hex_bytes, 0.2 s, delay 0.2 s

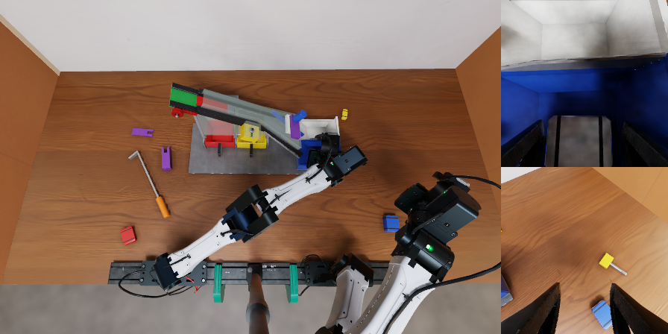R 428 649 151, 51 64 58, 76 -1 -65, 41. L 239 852 338, 6 76 65, 100 -1 -8, 63. Camera 891, -1 95 32, 100 1 0

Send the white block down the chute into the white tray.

8008008008008008008E98218047F58038097F860D
